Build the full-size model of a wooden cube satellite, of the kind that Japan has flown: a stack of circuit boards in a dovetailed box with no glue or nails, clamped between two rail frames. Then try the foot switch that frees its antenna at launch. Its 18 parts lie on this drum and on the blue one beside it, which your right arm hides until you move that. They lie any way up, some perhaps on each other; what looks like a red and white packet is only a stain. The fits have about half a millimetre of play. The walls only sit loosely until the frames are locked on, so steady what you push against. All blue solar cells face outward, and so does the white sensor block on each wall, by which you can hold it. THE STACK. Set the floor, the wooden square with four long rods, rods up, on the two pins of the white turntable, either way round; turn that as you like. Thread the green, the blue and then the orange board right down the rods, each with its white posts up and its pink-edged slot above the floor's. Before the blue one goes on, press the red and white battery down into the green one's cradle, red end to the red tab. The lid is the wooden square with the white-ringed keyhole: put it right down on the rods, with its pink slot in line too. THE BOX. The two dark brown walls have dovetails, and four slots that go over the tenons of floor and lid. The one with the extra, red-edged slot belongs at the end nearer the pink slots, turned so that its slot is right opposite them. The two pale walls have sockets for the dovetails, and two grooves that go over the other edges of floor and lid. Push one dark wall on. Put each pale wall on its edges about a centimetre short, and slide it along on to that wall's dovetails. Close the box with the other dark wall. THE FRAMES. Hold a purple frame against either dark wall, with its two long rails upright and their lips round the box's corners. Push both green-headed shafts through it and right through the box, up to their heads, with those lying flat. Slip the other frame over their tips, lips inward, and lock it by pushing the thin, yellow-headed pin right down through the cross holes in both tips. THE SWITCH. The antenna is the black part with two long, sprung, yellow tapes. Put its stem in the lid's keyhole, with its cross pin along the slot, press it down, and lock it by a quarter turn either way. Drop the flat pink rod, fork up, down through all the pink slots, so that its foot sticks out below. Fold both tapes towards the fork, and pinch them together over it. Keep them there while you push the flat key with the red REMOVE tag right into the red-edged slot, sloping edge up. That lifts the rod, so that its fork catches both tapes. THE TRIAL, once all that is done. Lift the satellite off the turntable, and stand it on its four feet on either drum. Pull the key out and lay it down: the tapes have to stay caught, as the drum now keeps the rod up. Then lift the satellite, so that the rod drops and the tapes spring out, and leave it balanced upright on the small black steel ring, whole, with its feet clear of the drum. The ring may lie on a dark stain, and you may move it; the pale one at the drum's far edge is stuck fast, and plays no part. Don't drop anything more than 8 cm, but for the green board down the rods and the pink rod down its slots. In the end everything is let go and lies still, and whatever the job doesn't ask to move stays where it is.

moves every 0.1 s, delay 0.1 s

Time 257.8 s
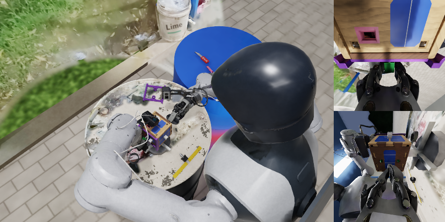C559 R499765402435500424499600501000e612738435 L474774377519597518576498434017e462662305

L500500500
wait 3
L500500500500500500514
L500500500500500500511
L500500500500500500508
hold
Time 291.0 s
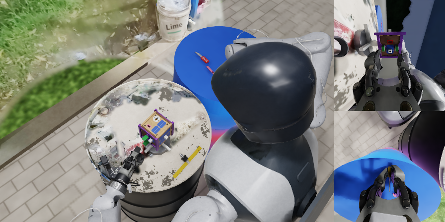C559 R580793453507595469403500477008e636695439 L471767371544498590500400498042e459715258

R490467496497504503492 L493486513506510519500
R481457491493507505492 L492483516508514525500
R465459483486512510492 L489480519509513528500
R453465476480517513492 L489482519509510529500e496499511
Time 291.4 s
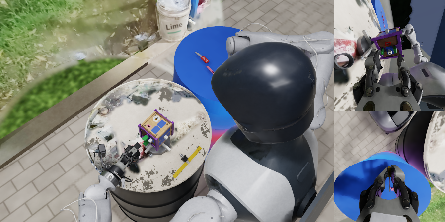C559 R575780449500591459401493485008e638694438 L469764375557507582529405488042e457714263

R453470474478519512492e492498503 L489481519509508529500e498499507
R453471473478518512492e494500503 L490481518509507529500
R454471474479517511492 L491481518509506530500
R454471472479518511492 L493479519509505530500
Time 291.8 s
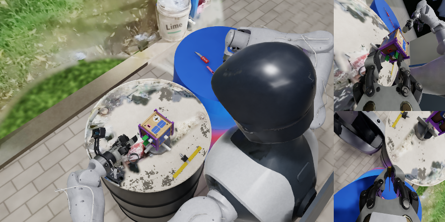C559 R554766437469571436405474517008e636694439 L464759381560525576564428474042e456713266

R455472470478518512492 L493480518509502529500
R455472470477517512492 L492480517510501530500
R455472470477517512492 L493481515510500530500
R455472469477517512492 L494480516510498529500e502499492
